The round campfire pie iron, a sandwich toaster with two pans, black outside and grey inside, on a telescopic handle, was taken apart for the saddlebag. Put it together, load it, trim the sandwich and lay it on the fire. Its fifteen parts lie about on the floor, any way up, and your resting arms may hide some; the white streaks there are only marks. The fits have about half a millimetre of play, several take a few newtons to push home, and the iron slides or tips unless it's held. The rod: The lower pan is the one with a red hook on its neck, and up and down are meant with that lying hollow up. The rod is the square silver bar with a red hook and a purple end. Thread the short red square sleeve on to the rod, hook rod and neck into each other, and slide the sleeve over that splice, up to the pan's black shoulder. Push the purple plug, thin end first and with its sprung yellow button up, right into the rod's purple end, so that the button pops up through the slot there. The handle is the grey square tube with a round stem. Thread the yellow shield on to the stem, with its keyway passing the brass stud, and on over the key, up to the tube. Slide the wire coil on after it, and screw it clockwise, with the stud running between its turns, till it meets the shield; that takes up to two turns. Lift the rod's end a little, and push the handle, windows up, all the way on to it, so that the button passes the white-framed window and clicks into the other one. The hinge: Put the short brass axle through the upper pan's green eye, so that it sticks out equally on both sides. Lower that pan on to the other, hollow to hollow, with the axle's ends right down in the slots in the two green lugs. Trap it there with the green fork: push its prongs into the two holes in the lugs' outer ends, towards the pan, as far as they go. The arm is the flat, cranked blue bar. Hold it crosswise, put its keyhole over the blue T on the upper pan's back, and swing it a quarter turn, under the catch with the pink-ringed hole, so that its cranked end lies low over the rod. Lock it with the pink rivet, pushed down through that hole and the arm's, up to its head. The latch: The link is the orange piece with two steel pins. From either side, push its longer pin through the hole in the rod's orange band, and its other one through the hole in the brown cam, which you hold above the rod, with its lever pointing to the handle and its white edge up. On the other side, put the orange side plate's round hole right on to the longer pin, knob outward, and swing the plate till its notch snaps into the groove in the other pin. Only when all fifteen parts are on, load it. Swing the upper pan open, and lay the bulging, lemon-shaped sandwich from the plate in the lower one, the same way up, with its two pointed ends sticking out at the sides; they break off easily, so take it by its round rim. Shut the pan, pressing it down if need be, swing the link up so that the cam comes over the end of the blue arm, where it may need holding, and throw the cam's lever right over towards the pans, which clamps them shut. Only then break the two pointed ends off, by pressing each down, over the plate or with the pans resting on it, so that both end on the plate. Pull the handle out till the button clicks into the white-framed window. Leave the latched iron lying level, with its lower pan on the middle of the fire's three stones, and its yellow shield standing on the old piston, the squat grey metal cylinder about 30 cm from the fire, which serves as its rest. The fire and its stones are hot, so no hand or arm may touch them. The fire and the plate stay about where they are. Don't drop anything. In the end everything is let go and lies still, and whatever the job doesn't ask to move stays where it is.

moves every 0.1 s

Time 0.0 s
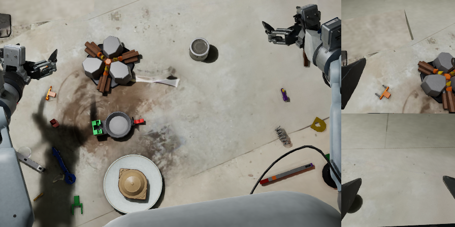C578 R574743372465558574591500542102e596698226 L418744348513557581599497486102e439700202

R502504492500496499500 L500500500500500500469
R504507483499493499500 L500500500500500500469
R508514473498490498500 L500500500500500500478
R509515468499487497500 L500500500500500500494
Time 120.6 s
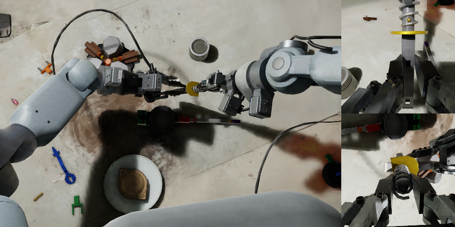C578 R524755323446583511417445509024e625627295 L517767324592539502497511401015e421680259

R499501501473543507490
R500500501473543508490
R500500501472543508490
R500501501472544507490
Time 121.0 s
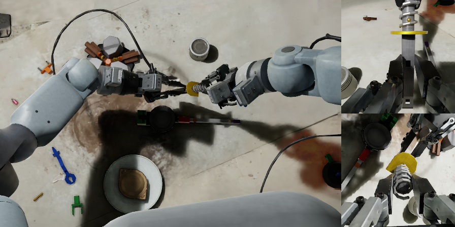C578 R524755322445583511460463584024e629633289 L517767324592539502497511401015e421680259

R499501501472544507490
R499500501473543507490
R500500501473543507490
R500500501472544507490
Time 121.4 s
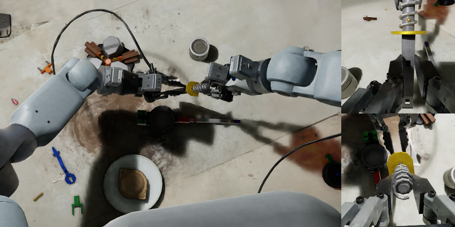C578 R524755322446583511526504596024e632639284 L517767324592539502497511401015e421680259

R500501501472544507490
R499500501473543507490
R500500501473543507490
R500500501473544507490
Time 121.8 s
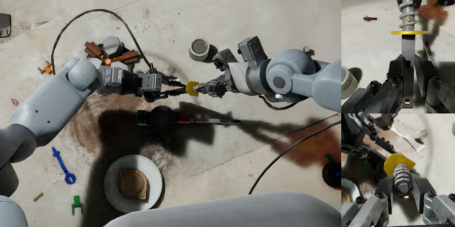C578 R523756322446583511576543549024e633645280 L517767324592538502497511401015e421680259

R500500501473544507490
R500501501472543507490e501506495
R500500502472543507490e500505496
R500500502485524504490
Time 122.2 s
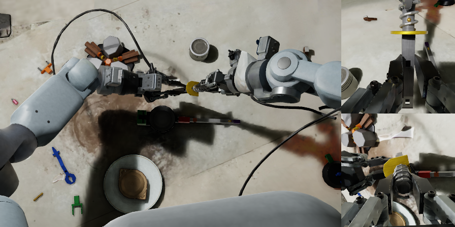C578 R523756322446583511581555479024e634648277 L517767324592538502497511401015e421680259

R501501501498505501490
R501500501
hold
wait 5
R500500501500501500517
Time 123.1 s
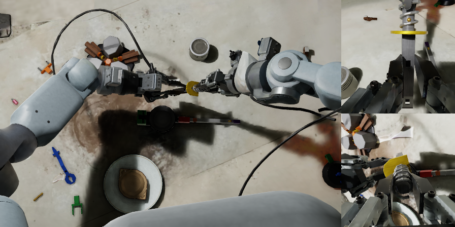C578 R523756323446583511580555476024e634648276 L517767324592538502497511401015e421680259

R500500501500500500517
R500500500500500500515
R500501500500500500505
hold
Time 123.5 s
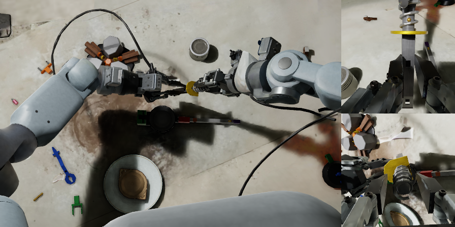C578 R523756323446583512580555476039e634647276 L517767324592538502497511401015e421680259

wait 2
R504494498
R509487497
R512480497
R512476496
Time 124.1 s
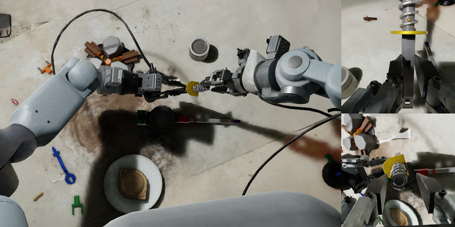C578 R528750322446583512580555476039e638644274 L517767324592538502497511401015e421680259

R510478496
R508481497
R509483497501497500500 L498507502500500508490
R510484497503495500500 L496514503500499517490
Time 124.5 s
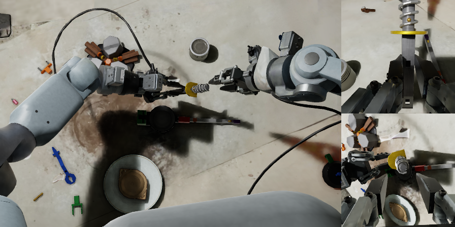C578 R533743321446583512580555479039e641639270 L516771325588547502497510401015e420679259

R505497500507489500500 L498510503500499518490e488491501
R499510501510485499500 L501509501500500517490e493493503
R499518501510485499500 L502510502500499517490
R499519499509484499500 L499511503500499518490
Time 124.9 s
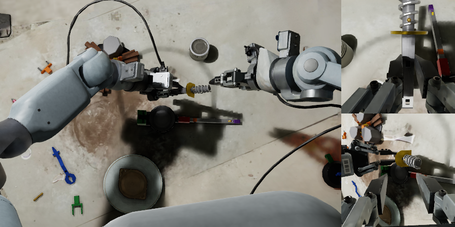C578 R532746323443581513582557505039e641639270 L513777326571570503497507400015e417676261

R500520500509484499500 L499511502500499518490
R499519500510485499500 L501511502500499518490
R500520500509485499500 L503511501500500518490
R499520500509485499500e493503512 L501512502500500518490
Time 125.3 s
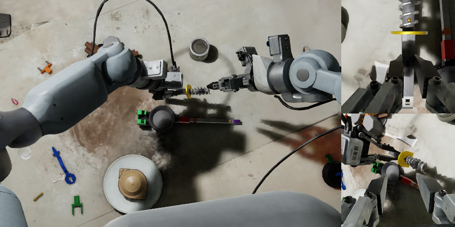C578 R532753323441580512578553533039e639642273 L511784327548588503498504400015e421674267

R501520501510485499495e492503513 L500513503500499518490
R501519502510484499495 L499514502499499518490
R500519503510485498500 L498514502499499514490
R500518504510485498500 L497513503500499510490
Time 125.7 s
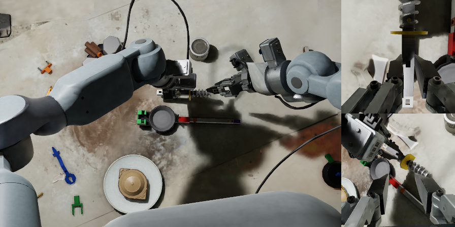C578 R531761324439578510567545559036e635644277 L511789328528596501499502400015e431673274

R499518502510485499500 L495512502500499507490
R501519504510485499500 L498509501500500504490
R501519503510485499500 L499508501
R501518504510485499500 L499509501
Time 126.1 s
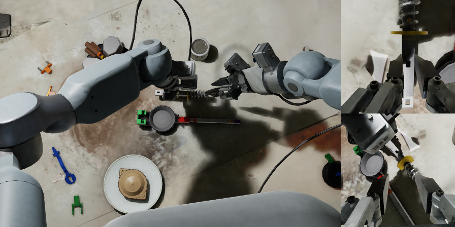C578 R530768325437577508551534579035e631647281 L510793328522597501499501400015e435674275

R500518503510484499500 L500510500
R500519504511485499500 L500510499
R501519504511485498500 L500509500
R501519502510485498500 L500509500
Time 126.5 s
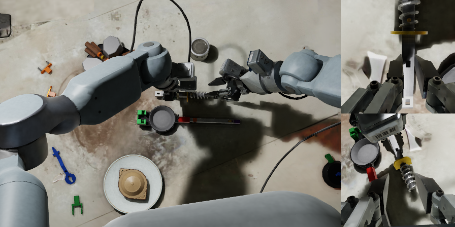C578 R530775326436576505530519594035e626650285 L510796328522597501499501400015e437675275

R501511502505492499500 L501506500
R502510503505493499500 L500503499
R501511503507490499500
R500511501506490499500
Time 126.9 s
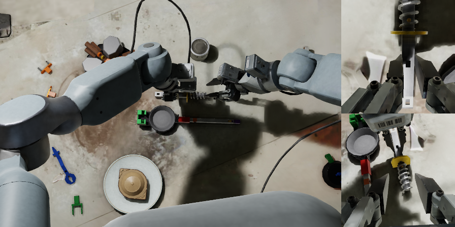C578 R529779327435576504517510598035e623652287 L510797328522597501499501400015e437676275

R501507502503495499500
R501506502503496500500
R500506501504494500500
R501509500504494499500
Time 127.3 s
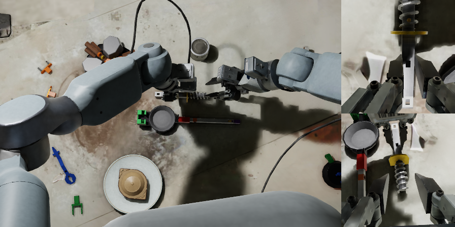C578 R529782328435576503509504600035e621653289 L510797328522597501499501400015e437676275

R500509500504493499500
R500508501504494499500
R501505500502497499500
R501502500
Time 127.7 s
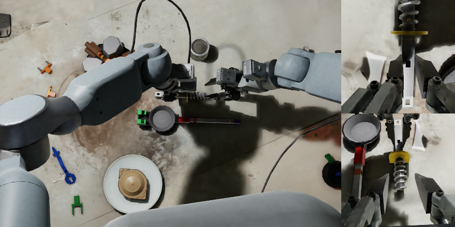C578 R529784328436576502502500600035e619654290 L510797328522597501499501400015e437676275

hold
hold
R495492500 L500500500500500501518
R491484501 L500500500500500501518
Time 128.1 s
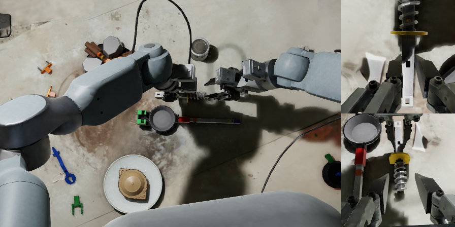C578 R528782328436577502502500600035e619653290 L510797328522598501499502400022e437675275

R483472501 L498489500500500500515
R479466501 L493479500
R472466502 L492477492499500495500
R470471502 L494479483499500490500
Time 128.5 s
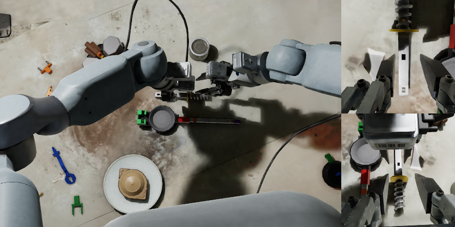C578 R522772328436577502503500600035e621649291 L509791327525597501499501400032e431673274

R475479501 L493486482499499491500
R477501501 L497489479499500489500
R479522501 L499488476499501486500
R482529499 L492491475498500488500
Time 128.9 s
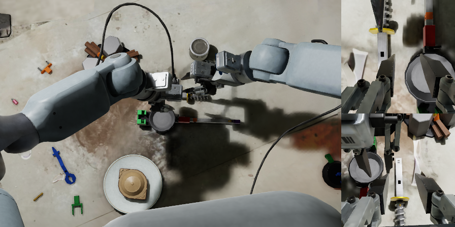C578 R510773328436576502502499600035e616652294 L506786317542591500499501400032e417673264

R487528501 L495492480499499491500
R489525501 L498493485499500492500
R492521501 L498494487499500494500
R494517501 L496496491499499496500
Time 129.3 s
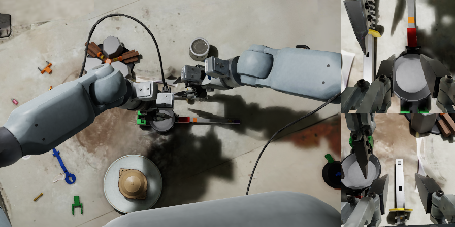C578 R506782328436577502502499600035e608658295 L506784311552586500499500400032e411673258

R496513501 L498496493500500496500
R498511499 L498498497
R499510499 L498500500
R500510499
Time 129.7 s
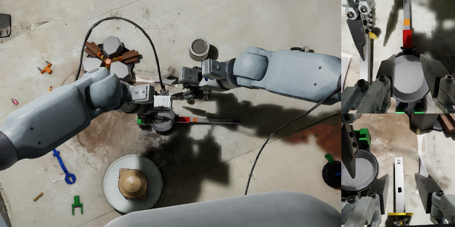C578 R504786328436577502502499600035e605661296 L505783310554584500499500400032e409673256

R499509499
R500509499
R499508499
R500507499
